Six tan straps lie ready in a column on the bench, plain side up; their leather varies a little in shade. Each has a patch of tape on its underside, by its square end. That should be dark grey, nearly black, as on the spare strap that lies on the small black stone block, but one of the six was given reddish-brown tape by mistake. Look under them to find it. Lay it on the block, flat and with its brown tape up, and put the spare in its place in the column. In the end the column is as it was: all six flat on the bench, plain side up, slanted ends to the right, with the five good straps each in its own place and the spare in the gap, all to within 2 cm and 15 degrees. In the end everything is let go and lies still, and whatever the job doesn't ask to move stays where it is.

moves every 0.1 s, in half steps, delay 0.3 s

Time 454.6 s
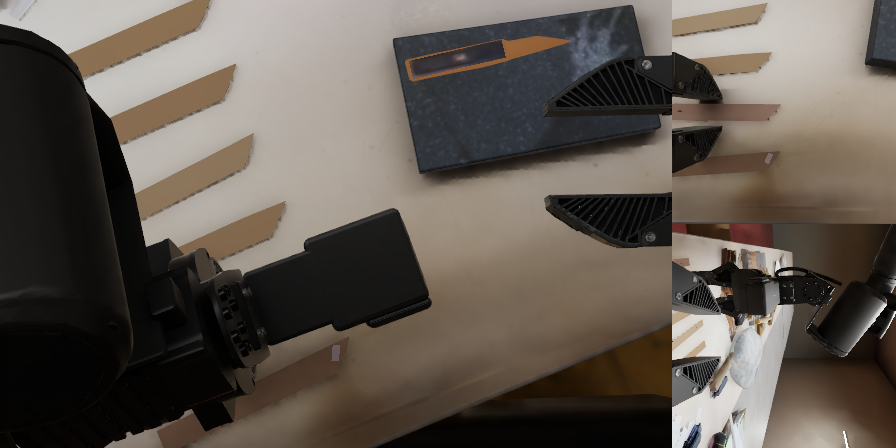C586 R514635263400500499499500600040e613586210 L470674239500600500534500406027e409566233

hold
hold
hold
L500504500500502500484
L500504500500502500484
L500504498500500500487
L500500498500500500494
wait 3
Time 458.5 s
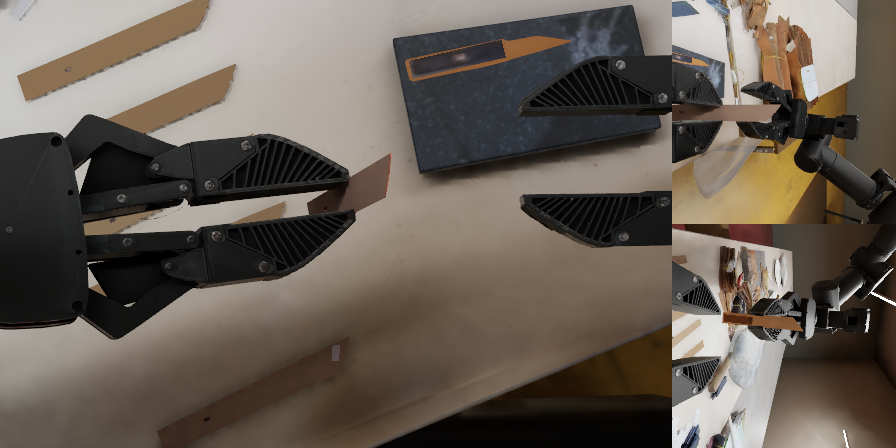C586 R511635263400500499499500600040e612587211 L492629256594533512515494401015e381563198

R488498499 L526498519507510471500e550572527
R490498499 L529500515509510471500e556576521
R482500500 L521502510504504482500
R476500500 L514504505
R476498498 L508498505
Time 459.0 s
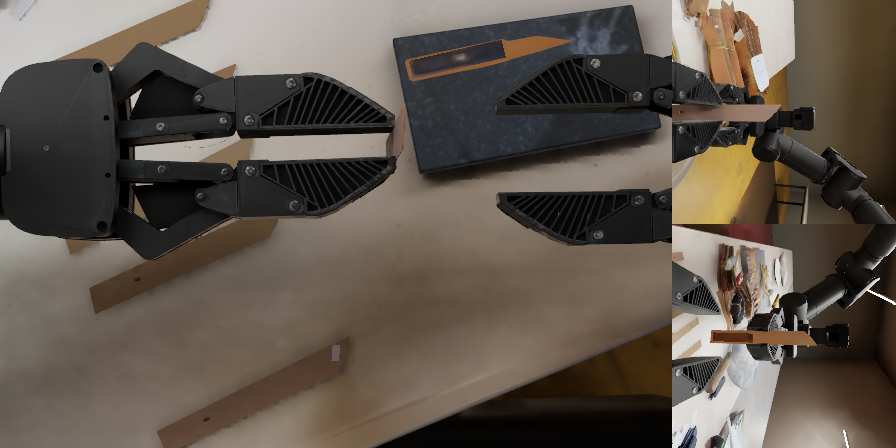C586 R508635263400500499499500600040e611587211 L497627261600508503504498400015e390576207

R482498498 L510496503
R484498498 L510496503
R490498499 L508496501
R490498499500498500492 L506496501
R488498499500500500492 L506496503
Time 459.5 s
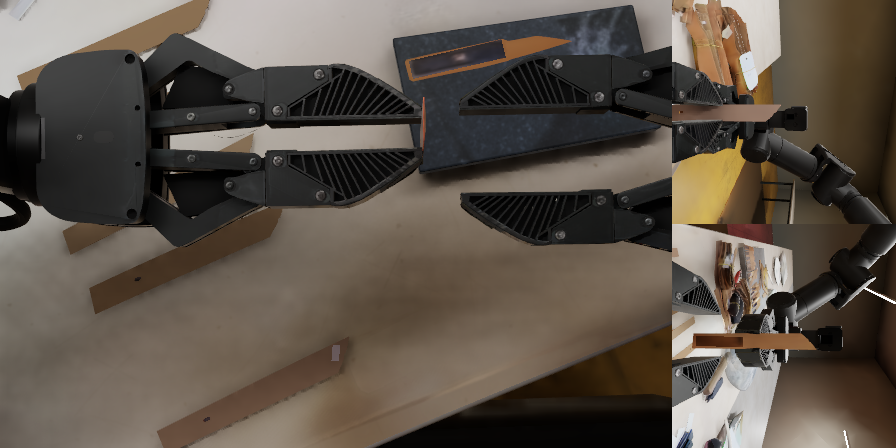C586 R504635263400500499499500600040e609588212 L500628263600501502502499400015e395582209

R488498499500500500494 L508494503
R488500499 L508496503
R490500499 L504496500
R496498500500500500478 L502496500
R500500500500500500478 L502496502
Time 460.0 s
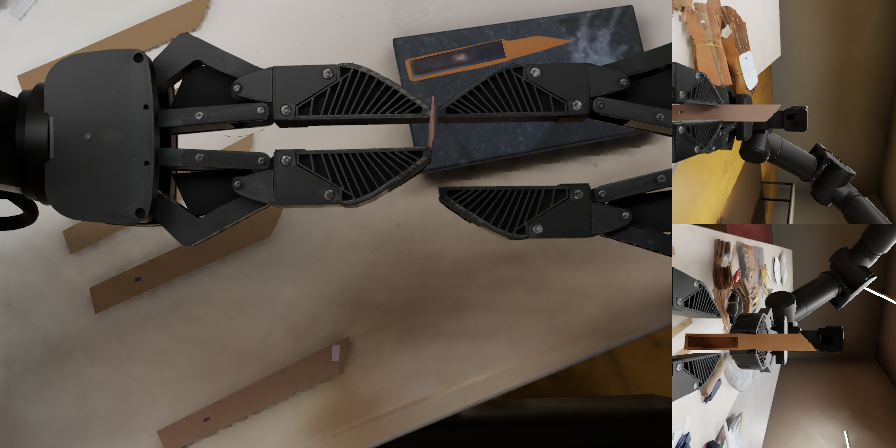C586 R502635263400500499499500600033e609589213 L501628263600500502502499400015e396582209

R500500500500500500484
R500500500500500500494
hold
hold
hold
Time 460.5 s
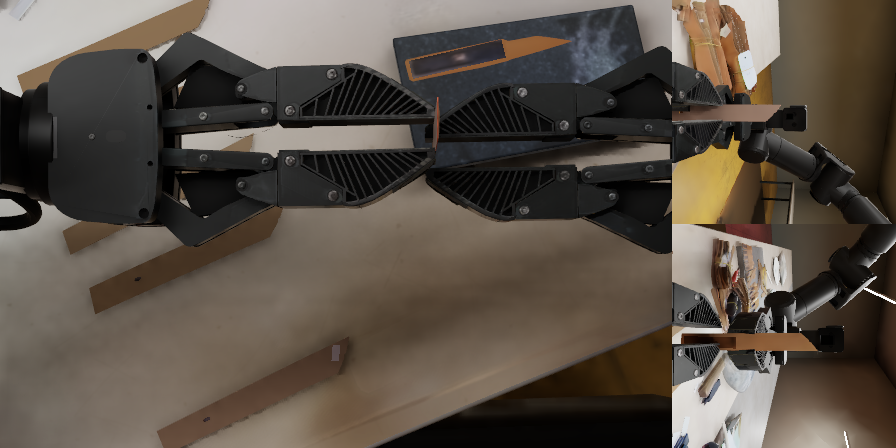C586 R501635263400500499499500600015e608589213 L501628262600500502502499400015e396582210

R500500500500500500506
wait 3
L500500500500500498516
L500500500500500498516
L500502500500500500512
L498504496500500502505
L498504496
hold
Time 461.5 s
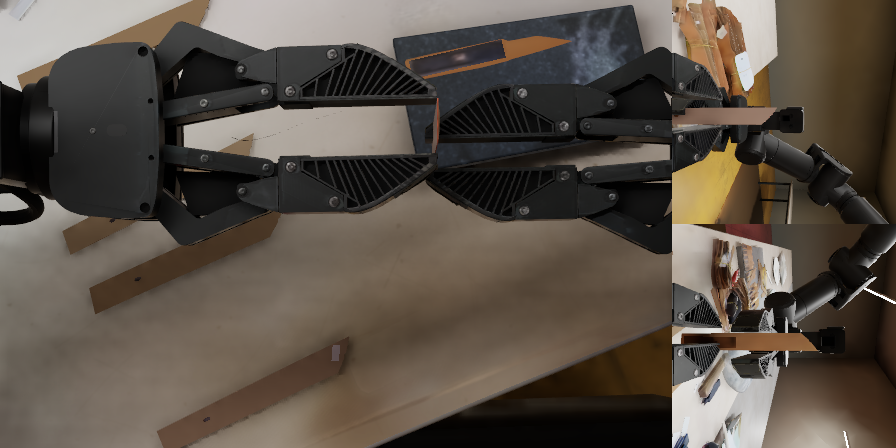C586 R501635263400500499499500600015e608589213 L502627263600499502502500400027e396582210

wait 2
R510502501502498484500 L480502498500500500510
R522506502505496468500 L460500498500500500510
R531498509508496463500 L460506500484498500508
R529500509506496462500 L472506497468498501500
R529504509505496464500 L481504490462500500500
